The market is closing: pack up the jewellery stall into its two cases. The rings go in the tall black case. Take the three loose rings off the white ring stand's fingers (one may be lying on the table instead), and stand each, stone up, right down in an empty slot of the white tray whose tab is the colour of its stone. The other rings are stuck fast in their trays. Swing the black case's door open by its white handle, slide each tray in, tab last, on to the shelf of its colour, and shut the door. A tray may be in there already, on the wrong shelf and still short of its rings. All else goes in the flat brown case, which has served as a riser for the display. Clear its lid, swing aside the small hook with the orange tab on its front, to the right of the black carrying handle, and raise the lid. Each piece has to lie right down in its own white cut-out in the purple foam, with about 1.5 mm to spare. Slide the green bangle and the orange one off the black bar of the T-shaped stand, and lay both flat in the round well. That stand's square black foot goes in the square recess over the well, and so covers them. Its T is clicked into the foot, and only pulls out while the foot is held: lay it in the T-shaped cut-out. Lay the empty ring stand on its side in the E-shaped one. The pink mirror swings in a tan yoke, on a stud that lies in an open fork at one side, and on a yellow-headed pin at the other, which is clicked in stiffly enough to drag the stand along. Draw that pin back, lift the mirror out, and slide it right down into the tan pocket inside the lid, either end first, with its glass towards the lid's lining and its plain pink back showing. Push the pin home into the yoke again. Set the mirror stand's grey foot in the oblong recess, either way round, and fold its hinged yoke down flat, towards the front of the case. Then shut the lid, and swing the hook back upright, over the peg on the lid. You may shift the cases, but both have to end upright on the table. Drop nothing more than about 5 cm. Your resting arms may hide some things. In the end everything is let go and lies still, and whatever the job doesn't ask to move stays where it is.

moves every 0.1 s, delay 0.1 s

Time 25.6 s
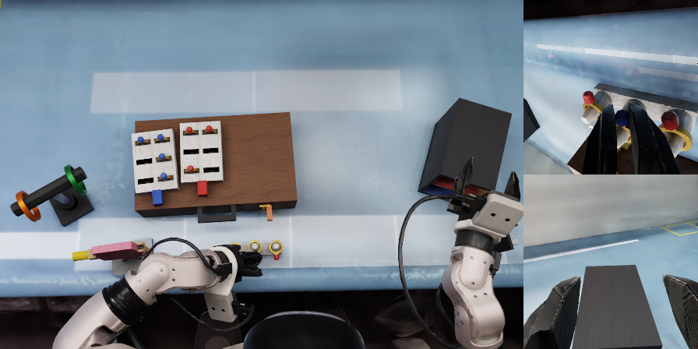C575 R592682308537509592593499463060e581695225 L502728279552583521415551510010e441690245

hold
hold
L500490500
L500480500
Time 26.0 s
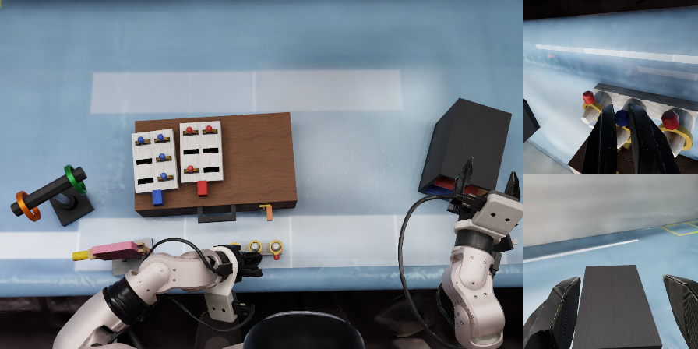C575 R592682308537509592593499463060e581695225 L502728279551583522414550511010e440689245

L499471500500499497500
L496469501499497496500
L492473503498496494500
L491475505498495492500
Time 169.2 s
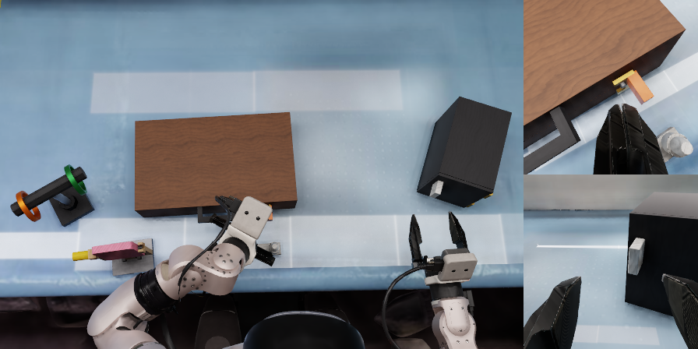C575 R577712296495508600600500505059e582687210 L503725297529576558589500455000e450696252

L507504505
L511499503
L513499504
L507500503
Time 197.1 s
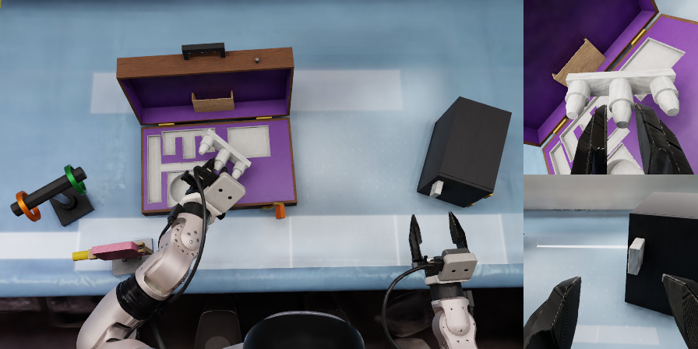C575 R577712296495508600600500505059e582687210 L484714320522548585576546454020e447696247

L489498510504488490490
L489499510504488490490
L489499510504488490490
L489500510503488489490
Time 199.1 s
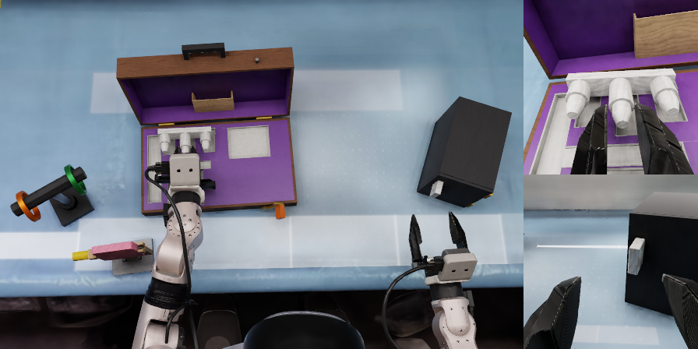C575 R577712296495508600600500505059e582687210 L468724330490541591599508507020e462707243

L504492502503502500490
L504492502503502500490
L504492502503502500490
L504493502
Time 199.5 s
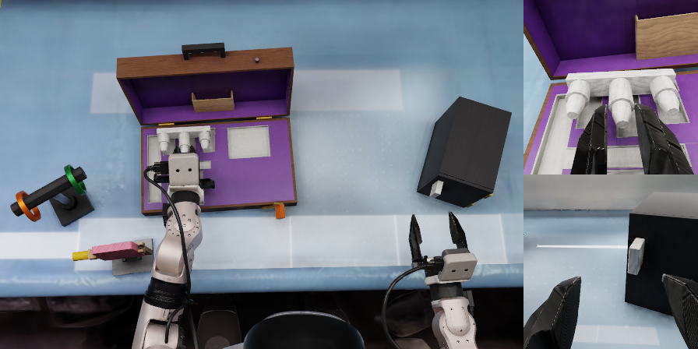C575 R577712296495508600600500505059e582687210 L468724330490541591599508507020e462707244

L503495502
L502497501
L501498501
hold
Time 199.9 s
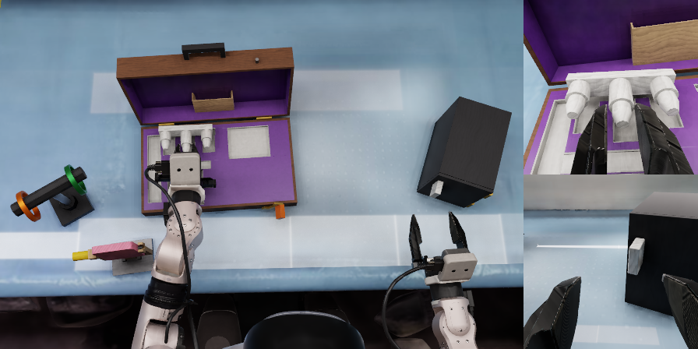C575 R577712296495508600600500505059e582687210 L469722331491539592600507506020e462707244

hold
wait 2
L499503500
L498505500
L498508500
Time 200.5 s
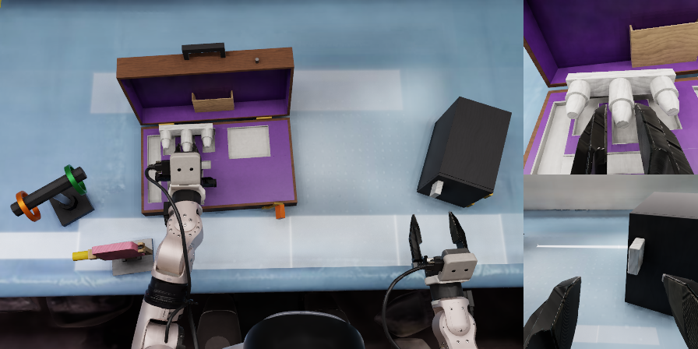C575 R577712296495508600600500505059e582687210 L469722331492538592600507506020e462707244

L498510499
L498508498
L499506498
L501505499
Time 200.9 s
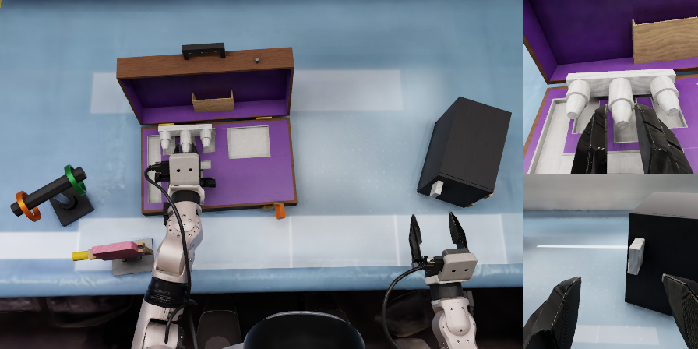C575 R577712296495508600600500505059e582687210 L469724331491538592600507506020e462707244

L501505500
L502505501
L503504502
L503503501499500499490
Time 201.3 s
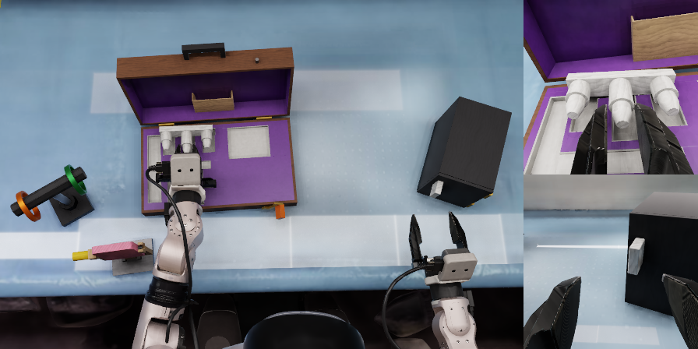C575 R577712296495508600600500505059e582687210 L469725331491539592600507506020e462707244

L503503500499500498490
L502503500500500497490
L500504500500499496490
L499504500500499495490
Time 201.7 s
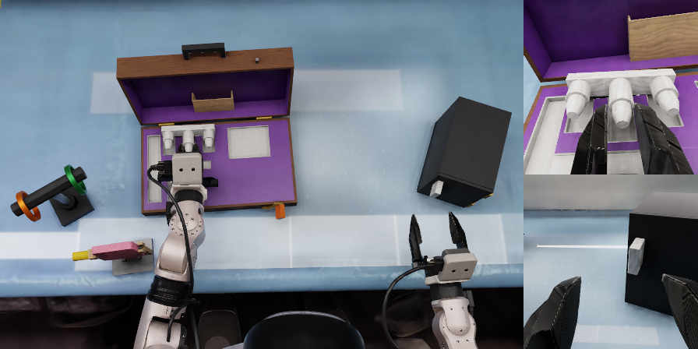C575 R577712296495508600600500505059e582687210 L470725332492538592600506506020e463707244

L499504499499499495490
L498505499499500496490
L498506500
L498505500
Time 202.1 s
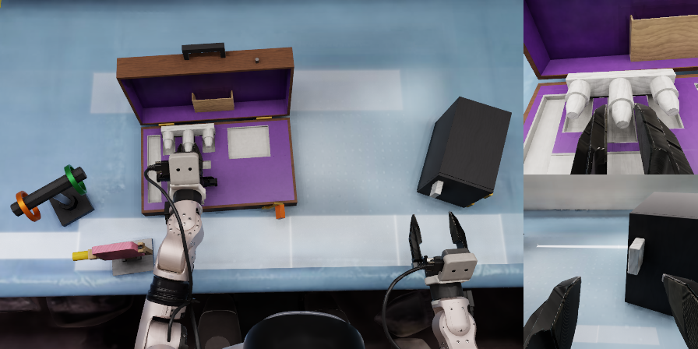C575 R577712296495508600600500505059e582687210 L470725332494538592600502506020e463707244

L499505499
L499505499
L499504499
L499504499
L499504499
L499504499
L499505499
L499504499
L499504499
L499504499
L499504499
L499504499
L499506499
L499508499
L499508499499499499514
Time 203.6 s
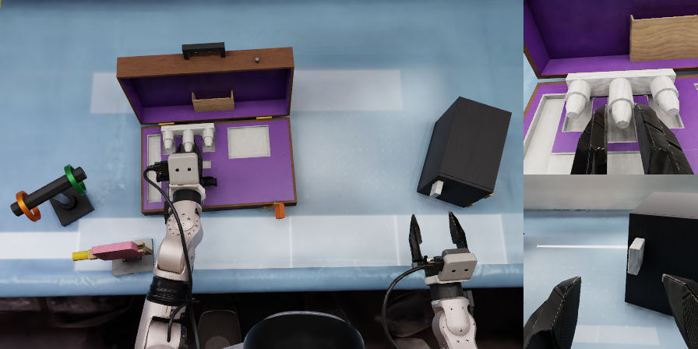C575 R577712296495508600600500505059e582687210 L470725332494538592600501506020e463707244

L499508498498499499511
L499507498498499500509
L500505498
L500505498
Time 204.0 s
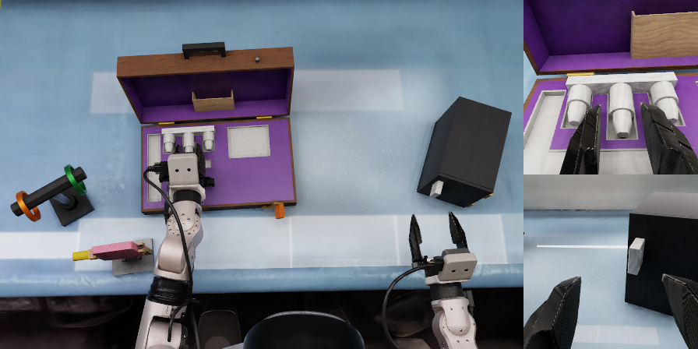C575 R577712296495508600600500505059e582687210 L470726332494538592600500506030e463707244

L500505498
L499504498
L499503498
L500503499
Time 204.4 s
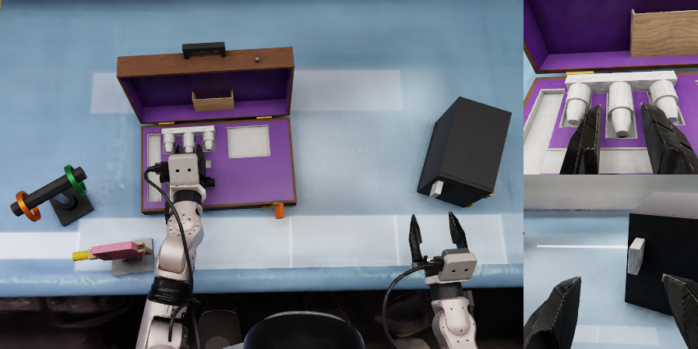C575 R577712296495508600600500505059e582687210 L470727332494538592600500507030e464707244

hold
hold
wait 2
L500488495
L500477489
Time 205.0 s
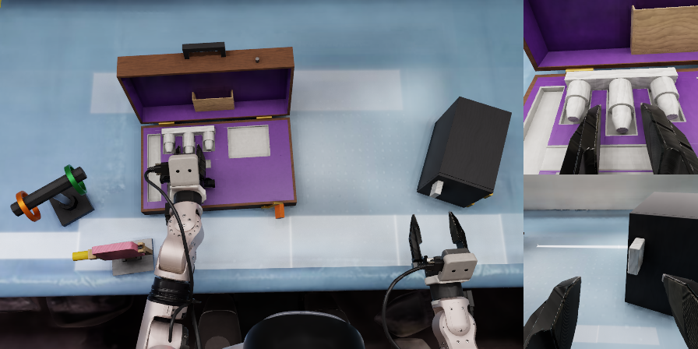C575 R577712296495508600600500505059e582687210 L470727332494539592600500507030e463707244

L497470491497502502500
L492472496494503505500
L486479500489505510500
L484483501486506512500
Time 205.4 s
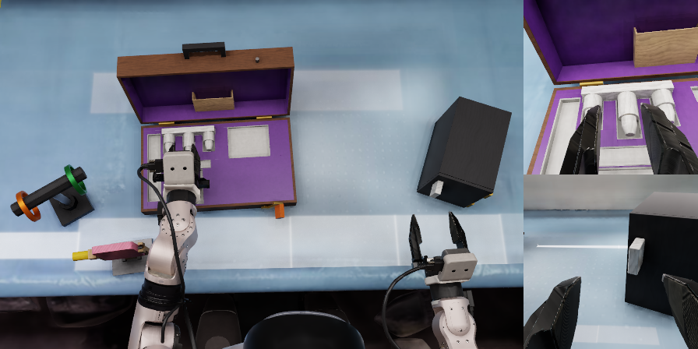C575 R577712296495508600600500505059e582687210 L468719330494543590600506504030e460705245

L481487500484506513500
L481489498483506513500
L480491496482506513506
L479493495482505514506
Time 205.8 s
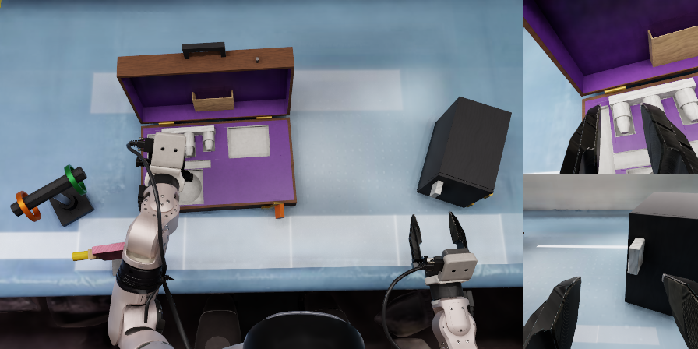C575 R577712296495508600600500505059e582687210 L461713331492556582597522495031e454698254

L479495494482505514513
L480496493482506514510
L481496492484505513513
L482497492485504511508
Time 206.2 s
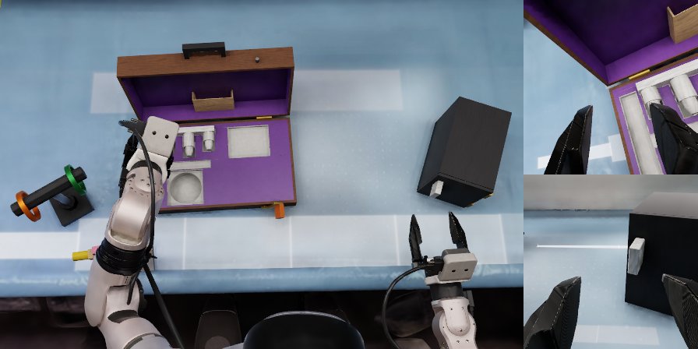C575 R577712296495508600600500505059e582687210 L454709329486569571591537482046e448688260

L483498492486504511512
L482496492486504511508
L480497490485505513514e489463504
L478496489484505513510e491461504
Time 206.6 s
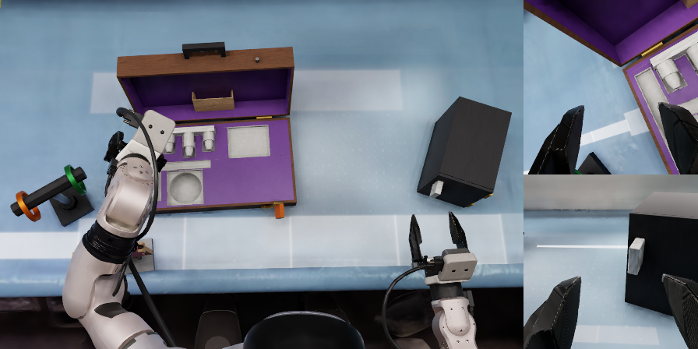C575 R577712296495508600600500505059e582687210 L449707327480577561584546470060e445677263

L478499487483505513515
L479501486483505514510
L476500485483504515512
L474498485484504516507
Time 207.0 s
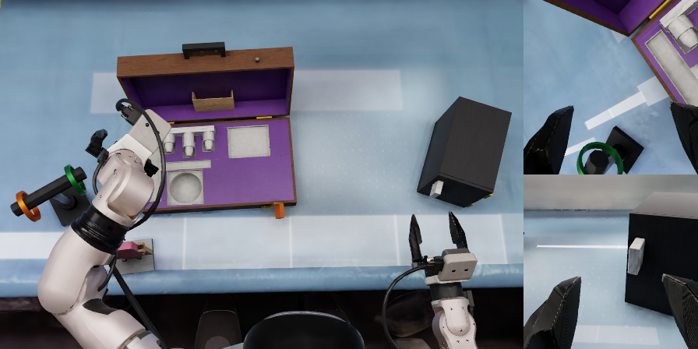C575 R577712296495508600600500505059e582687210 L443705323471583547572551454078e443665265

L473499483484504516500
L472498483485504516500
L480498488490502511500
L483498490492501509500
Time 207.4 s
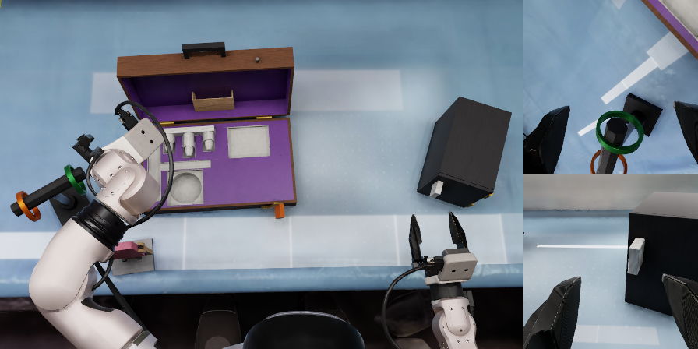C575 R577712296495508600600500505059e582687210 L436705318459585534559553440083e443658265

L485498491493501508500
L484495491493502508500
L487496494495501507500
L489496495497501505500
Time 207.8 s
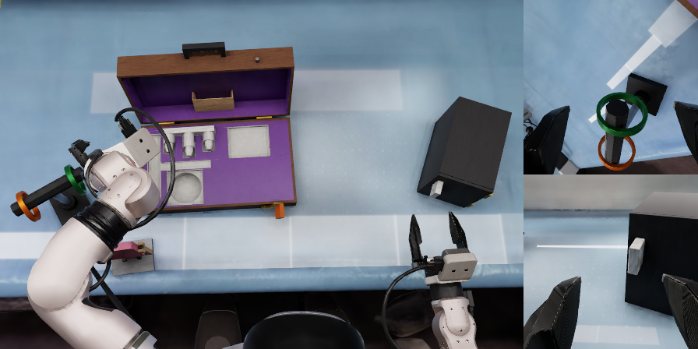C575 R577712296495508600600500505059e582687210 L432706314453584527552551431083e443656265

L491497496498500505500
L492496496498501504500
L492495496498501505500e501491499
L492495496498501504500e501491499
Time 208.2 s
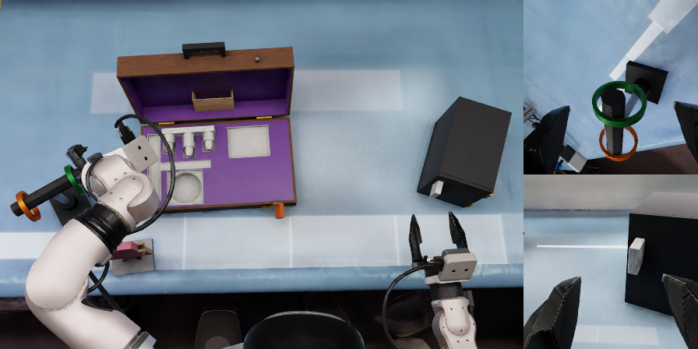C575 R577712296495508600600500505059e582687210 L430706312448582524547550427083e443655264

L493498496498499503500
L494499498
L497496501
L498495503
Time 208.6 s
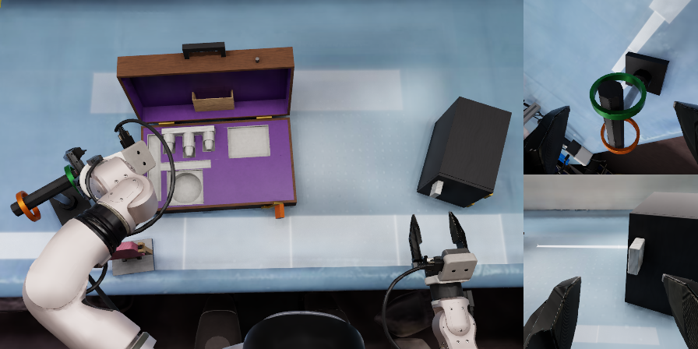C575 R577712296495508600600500505059e582687210 L429706310446581521544549425083e443653264

L498495503503498500500
L498495503503499499500
L499496503
L499498502
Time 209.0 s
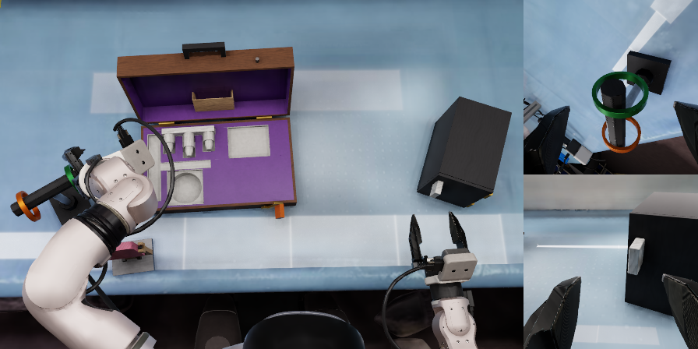C575 R577712296495508600600500505059e582687210 L428705310446581522545550426083e443653264

hold
hold
hold
hold
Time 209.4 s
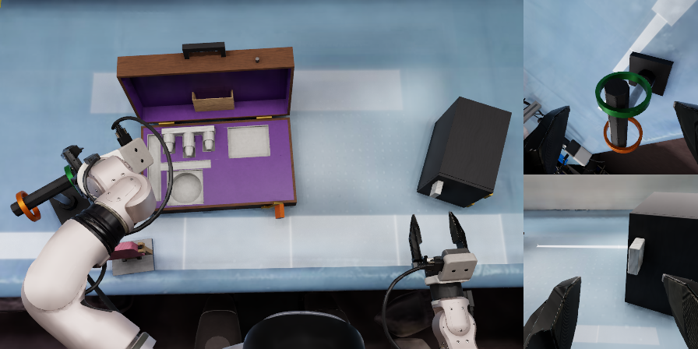C575 R577712296495508600600500505059e582687210 L428705311446581523545551427083e443653264

hold
L494507499499500501500
L489513498
L490511499
L492509502
L493509503
